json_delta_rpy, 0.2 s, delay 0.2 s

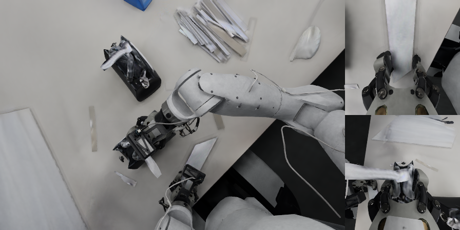R 394 36 207, 9 87 -49, 99 -11 -2, 51. L 183 28 17, 15 -42 -90, -96 -29 -2, 53. Camera 350 -67 853, 5 -5 -100, -70 -71 0

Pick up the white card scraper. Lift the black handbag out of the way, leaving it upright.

{"right": {"position": {"x": -0.3, "y": -24.9, "z": 8.6}, "rotation": {"roll": -0.4, "pitch": 0.2, "yaw": -1.5}, "grip": 0.36}, "left": {"position": {"x": -4.0, "y": 21.3, "z": 1.3}, "rotation": {"roll": 0.5, "pitch": -0.1, "yaw": 3.8}, "grip": 0.39}}
